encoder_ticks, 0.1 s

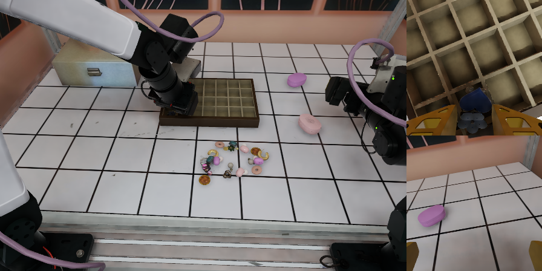R joints -5 90 12 65 2 7, 362 -337 101, 97 -11 -22, -13 -98 -11, 93. L joints -37 103 62 -21 -7 -12, 349 76 48, 44 -18 -88, -38 -93 0, 24. Camera -151 4 468, 69 3 -72, 3 -100 -1
1994,3067,2184,2787,2072,2131,93,1633,3222,2757,1809,1973,1911,24

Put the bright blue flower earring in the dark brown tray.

1994,3067,2184,2787,2072,2131,93,1632,3227,2754,1813,1975,1910,38
